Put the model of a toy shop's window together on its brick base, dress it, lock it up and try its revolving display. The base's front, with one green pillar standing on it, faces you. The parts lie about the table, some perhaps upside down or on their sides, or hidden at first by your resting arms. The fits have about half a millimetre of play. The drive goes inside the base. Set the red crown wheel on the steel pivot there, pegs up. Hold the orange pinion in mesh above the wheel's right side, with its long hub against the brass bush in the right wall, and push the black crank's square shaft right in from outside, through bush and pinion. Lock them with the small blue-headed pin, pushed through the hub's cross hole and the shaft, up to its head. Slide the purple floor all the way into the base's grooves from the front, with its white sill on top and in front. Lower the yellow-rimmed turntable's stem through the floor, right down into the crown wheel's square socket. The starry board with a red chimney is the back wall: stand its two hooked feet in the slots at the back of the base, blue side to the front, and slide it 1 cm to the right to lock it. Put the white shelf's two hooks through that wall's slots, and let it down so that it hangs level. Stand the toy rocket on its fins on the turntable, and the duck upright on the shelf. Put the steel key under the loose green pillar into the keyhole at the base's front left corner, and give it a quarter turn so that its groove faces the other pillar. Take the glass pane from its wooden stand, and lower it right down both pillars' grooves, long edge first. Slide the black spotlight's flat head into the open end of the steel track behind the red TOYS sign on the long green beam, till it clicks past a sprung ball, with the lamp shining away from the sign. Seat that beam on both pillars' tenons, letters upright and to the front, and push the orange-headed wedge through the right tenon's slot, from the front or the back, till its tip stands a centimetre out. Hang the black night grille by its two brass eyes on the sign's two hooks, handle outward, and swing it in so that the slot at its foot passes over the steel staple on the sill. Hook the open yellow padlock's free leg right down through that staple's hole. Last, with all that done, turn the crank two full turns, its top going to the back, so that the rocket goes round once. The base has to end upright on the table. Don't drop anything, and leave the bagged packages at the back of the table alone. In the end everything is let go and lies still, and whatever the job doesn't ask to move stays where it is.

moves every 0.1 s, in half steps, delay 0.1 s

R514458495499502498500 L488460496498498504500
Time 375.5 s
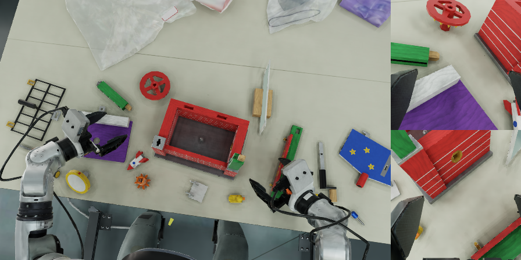C576 R540696273445554563581516557083e564671201 L456698299573540556568473432083e423676230

R528414491498506497500 L477420491496498508500
R546388486497508492500 L461394485496496515500
R557388480495512493500 L455392480494494516500
R577404474493516490500 L436406474492492520500
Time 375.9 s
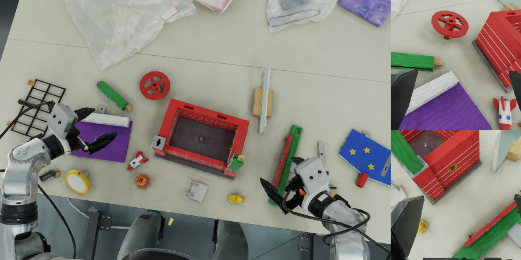C576 R547681271450559564584514553083e568664201 L450683297568547556571477433083e418668230

R592412471493518490500 L421416469489490527500
R602418472494520487500 L410422467489488530500
R606416474495522486500 L408420468490488528500
R608414474499522484500 L405420471492486527500
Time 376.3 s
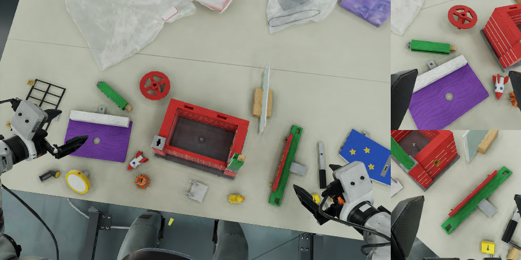C576 R561670266459565564588511545083e572653199 L438671292558561554576484437083e412655229

R610412476499522484500 L400416474493486532500
R610412476499522484500 L398414475494486531500
R610410476499522484500 L398412475495486532500
R575438482502516489500 L429438485500488522500
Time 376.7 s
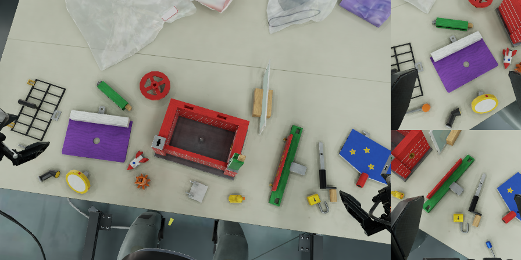C576 R579657261473572564594505534083e572640198 L423659286543575550581493441083e411642227

R539466493503508493500 L461464495503492512500
R511488498 L484486501504494502500
R506492501 L488494501
R503494501 L491496501
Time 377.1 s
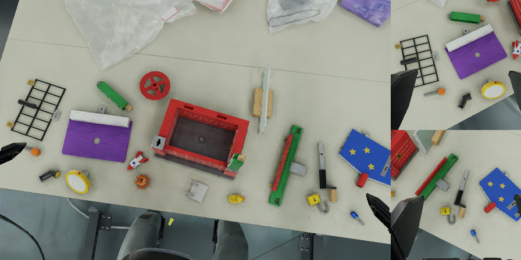C576 R585652259478572566595502530083e572635199 L417653284537577552583499444083e411638227

R503494501 L491498501
R503496501 L493500500
L496500501
hold
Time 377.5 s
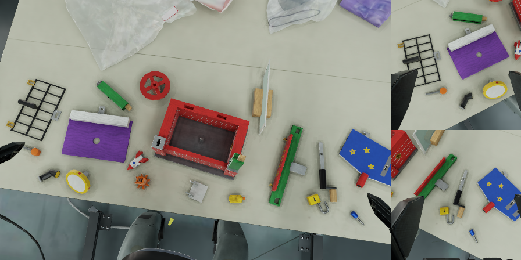C576 R586651259479572566596501530083e572635199 L416653284535577553583500445083e411638227

hold
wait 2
L505514504507488495500
L511528509512474489500
L529544514514468481500
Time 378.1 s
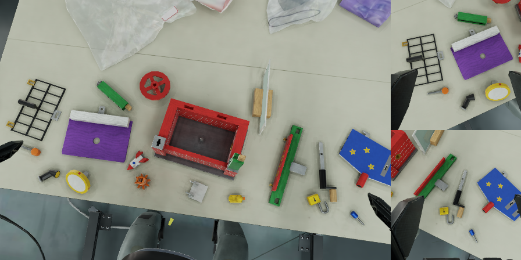C576 R586651259479572566596501530083e572635199 L415654285533575557587500450083e411640227

L540554516510468479500
L551564521501476477500
L557570524494482477500
L554564522489490481500e513544525
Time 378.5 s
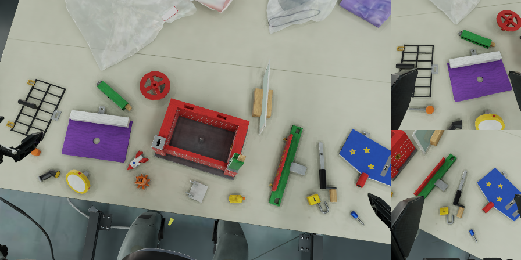C576 R586651259479572566596501530083e572635199 L422663291530564571595490469083e412653229

L559562523486500483500
L565554528487510485500
L569554533490514485500
L569554533489520491500
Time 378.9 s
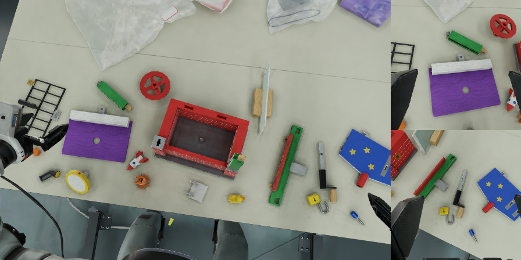C576 R586651259479572566596501530083e572635199 L431672296537565567593478470083e414659234

L569548537493526493500e506496520
L569544537494528495500e503484522
L572542538498532497500
L577538542500536500500
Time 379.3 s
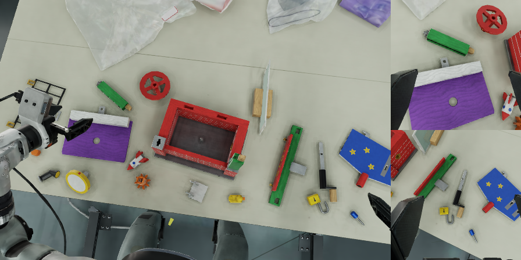C576 R586651259479572566596501530083e572635199 L442680302548566558587474458083e416659239

L563532535501532504500
L557536534501532509500
L561538536504534509500
L552530530506528508500
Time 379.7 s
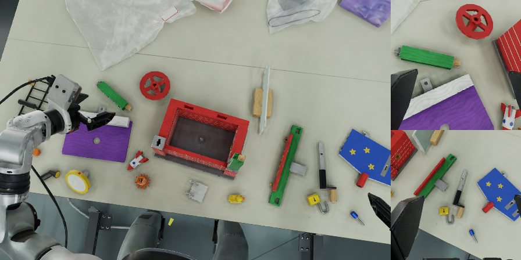C576 R586651259479572566596501530083e572635199 L453685309557566549578476442083e420658246

L549530529506530513500
L557528534509534513500
L548518530510528510500
L541522525508524512500
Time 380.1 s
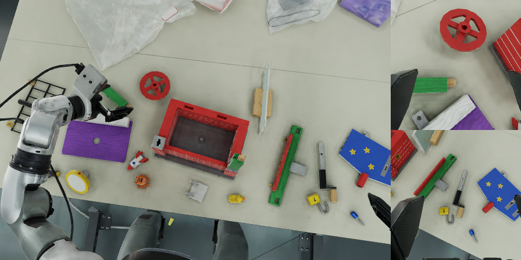C576 R586651259479572566596501530083e572635199 L461690314560568541568483429083e426658254

L540514526511524512500
L548510528512526511500
L528506520510518508500
L526504516509516506500
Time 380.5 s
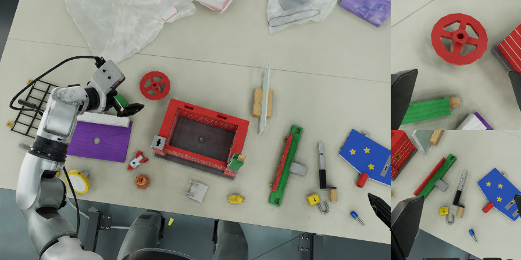C576 R586651259479572566596501530083e572635199 L466694318560571537560490421083e431659258

L528498517509514506500
L531496517511514505500
L527494515511512505500
L525494515509512503500
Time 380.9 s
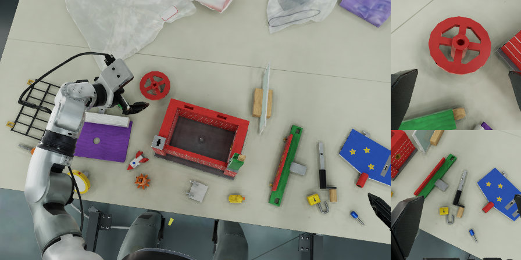C576 R586651259479572566596501530083e572635199 L468696320560572536556495418083e435659260

L526492514509512503500
L525492512507512503500
L525490512507512503500
L521488510507510503500
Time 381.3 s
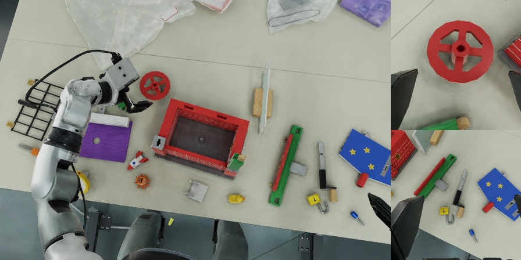C576 R586651259479572566596501530083e572635199 L471697321560572535552497415083e437659262

L516488506506508501500
L515486504504506499500
L515484504506504498500
L516484506506506498500
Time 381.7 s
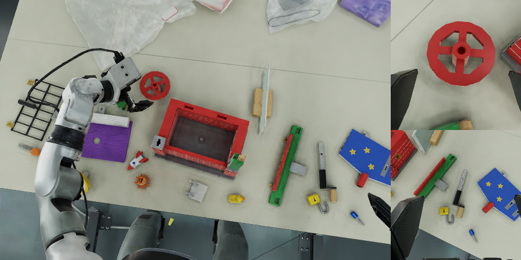C576 R586651259479572566596501530083e572635199 L471698322559573534552498414083e438658263

L515482504506506498500
L509488503
L506494501
L506494501
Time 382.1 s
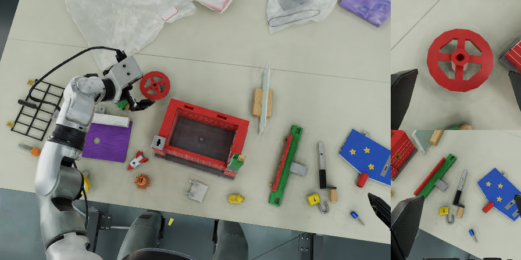C576 R586651259479572566596501530083e572635199 L472696322560572535550500413083e439658263

L503496501
hold
hold
hold
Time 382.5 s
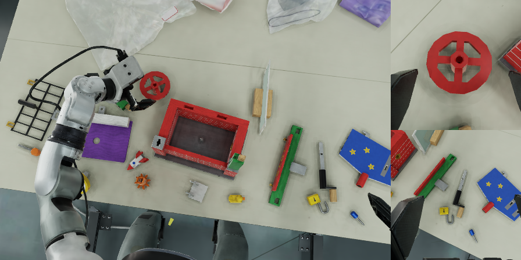C576 R586651259479572566596501530083e572635199 L473696322561572535549500413083e439658263

hold
L503504501500484500500
L505510504500470500500
L508512502499460498500
L509512503498458497500
L511512502499462496500
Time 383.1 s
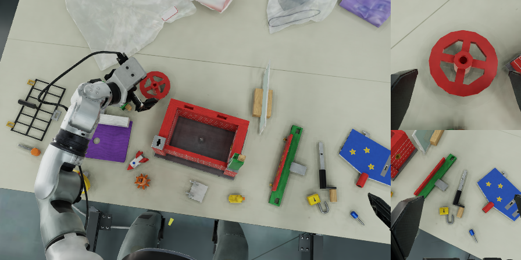C576 R586651259479572566596501530083e572635199 L474698323552572546565501424083e438662261

L509514503499468496500
L507516507499480498500
L510518510499490498500
L508524512
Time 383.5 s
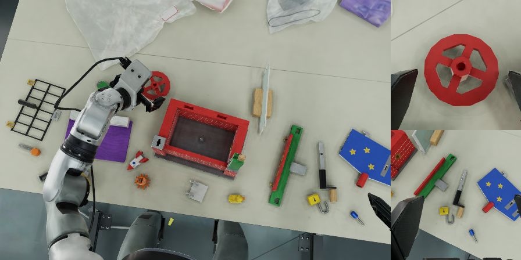C576 R586651259479572566596501530083e572635199 L476700324547571553575500433083e440665260

L507522514
L507522514
L509522513
L506516508
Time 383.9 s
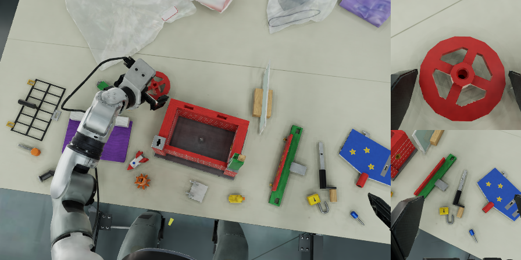C576 R586651259479572566596501530083e572635199 L478703326547571553576499435083e443665261

L501510504
L499504503
hold
L503502501499502503460
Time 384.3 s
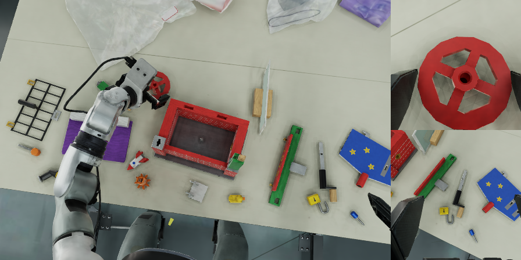C576 R586651259479572566596501530083e572635199 L478705327546571553576499435083e444665262

L502502499501502502460
L500502500501502502460
L502500499500500500460
L500502500500500500460
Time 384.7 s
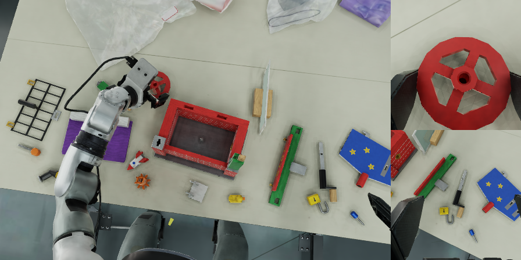C576 R586651259479572566596501530083e572635199 L478705327546571553575500434076e444665262

L500472500
L500440500
L500446500
L503470498
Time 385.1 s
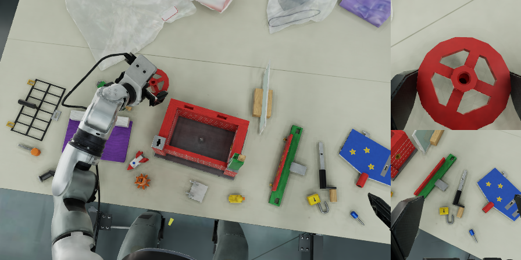C576 R586651259479572566596501530083e572635199 L478698327545571554575502434076e444664263

L505494497
L502494499
L502496499
L502496499
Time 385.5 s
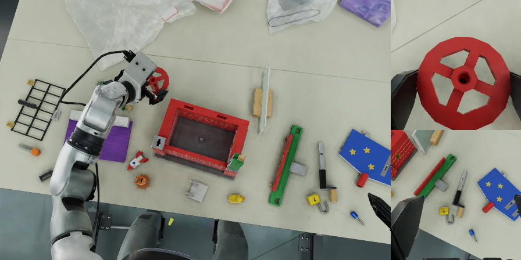C576 R586651259479572566596501530083e572635199 L478698327545572553575501434076e443663263

hold
hold
hold
hold
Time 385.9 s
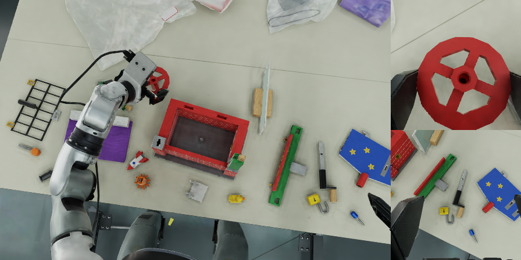C576 R586651259479572566596501530083e572636199 L478697327546571553575500434076e443662263

R502526513508494504460 L506490505499500488490
R504552527515486507460 L512480511500502476490
R500562532517484510464 L513478515502502472490
R485560539516480509483 L517472515505504468490
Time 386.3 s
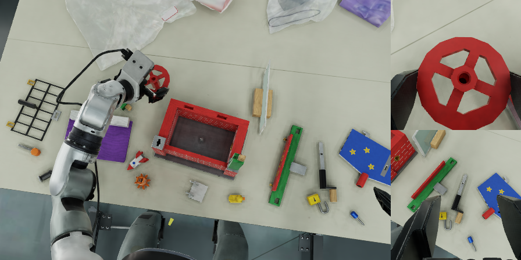C576 R586655262475568569594501533046e572638199 L479696328551568553575494434076e443662263

R471556549516476509493 L521468513505504465490
R467548547513476508500 L520470511505504468490
R458546548510478508500e503516522 L519470506505504468490
R451542548512476507500e503520525 L518472505502504467490
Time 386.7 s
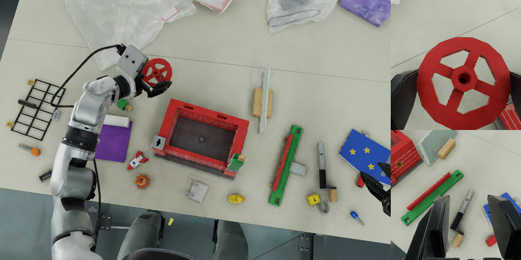C576 R583663270463560571589501545034e573643202 L481692329564556553572482433076e443662263

R450534547512476507500 L517472503503504469490
R445528547512476507500 L516476499500502468490
R441526548509476503500 L517470496503504466490
R443522544508476502500 L515474494502504467490
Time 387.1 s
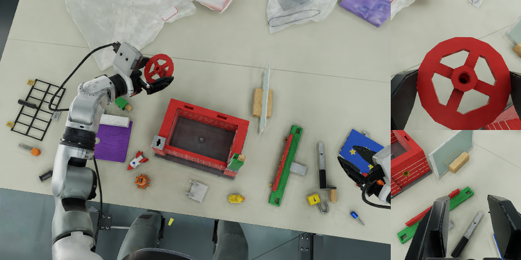C576 R572668280450551570581499559034e573648208 L484686330575541553566468432076e443663263

R438518540509476499500 L516472491502504467490
R433512541512474499500 L517472489503504466490
R436508537512476499500 L515474487503504469490
R432502539513474498500 L516468484505504468490
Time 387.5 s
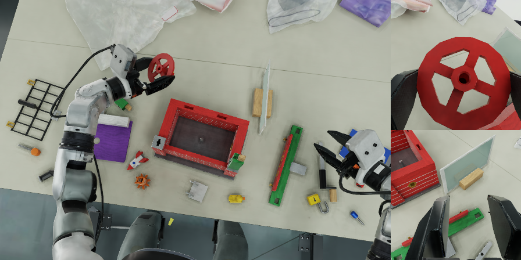C576 R563670286441548566573496568034e572652214 L485683328581528552559459431076e443666261

R428500537512474497500 L515466483505504465490
R432498535513474498500 L516468481505504468490
R430496529512474497500 L514464478503504466490
R423492529515472497500 L514464474505504465490
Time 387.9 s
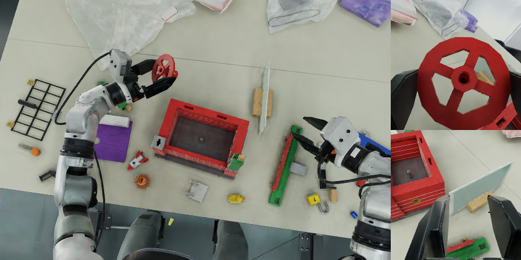C576 R552670292433544560563490577034e570655221 L487679326585512551550449429076e442669259

R428490525512474497500 L512468475505504468490
R424488523514474495500 L514466471503504466490
R421486523515472494500 L511462466505504465490
R426486519514474495500 L512466468505504468490
